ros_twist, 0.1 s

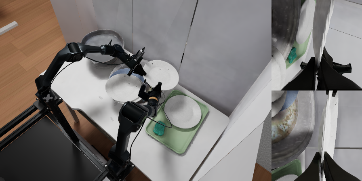R 440 -185 164, 83 42 -36, 40 -1 92, 5. L 455 -72 180, 9 -93 -35, 34 -30 89, 5. Camera -173 -561 1198, 42 37 -83, 66 -75 0

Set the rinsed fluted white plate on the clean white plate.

right_twist: {linear: {x: 0.003, y: 0.004, z: 0.004}, angular: {x: 0.00, y: 0.00, z: 0.00}}
right_gripper: {position: 0.000}
left_twist: {linear: {x: 0.009, y: 0.013, z: -0.018}, angular: {x: 0.03, y: -0.02, z: 0.00}}
left_gripper: {position: 0.000}
